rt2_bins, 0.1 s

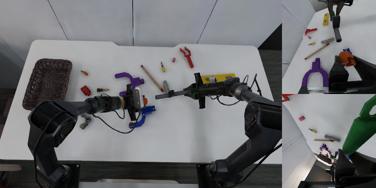R 365 -237 99, 26 60 -76, -89 -17 -43, 22. L 314 -17 98, 31 -72 -63, -94 -13 -31, 42. Camera -9 15 903, 41 -3 -91, -1 -100 3

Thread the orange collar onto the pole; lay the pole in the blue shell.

0 128 128 128 128 128 128 255 130 122 128 126 129 129 255
